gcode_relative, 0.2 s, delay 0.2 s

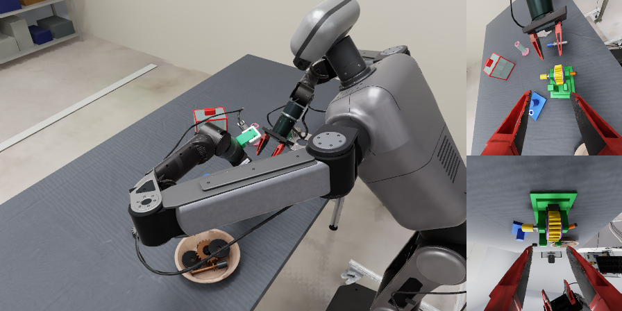R 292 -56 139, 17 62 -76, -96 28 0, 54. L 308 80 215, 8 -68 -73, -88 29 -37, 57. Camera -140 808 906, 42 -66 -63, -84 -54 0

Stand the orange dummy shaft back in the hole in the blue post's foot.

T1 G91 G1 X0.0 Y0.0 Z0.0 A0.0 B0.0 C0.0 S55.1
T2 G91 G1 X-10.7 Y-4.3 Z-26.7 A0.7 B-8.1 C-7.2 S57.7
